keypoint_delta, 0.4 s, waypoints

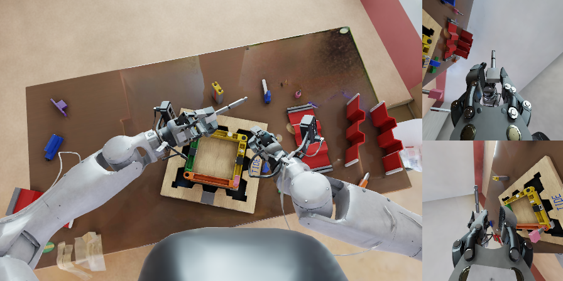R 115 765 244, -35 54 76, 34 83 -43, 25. L 0 762 290, 88 3 47, -19 -90 40, 28. Camera 1005, 0 96 28, 100 0 0

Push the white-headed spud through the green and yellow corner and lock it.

R536514483512514500525515494 L495492506511545480497495502
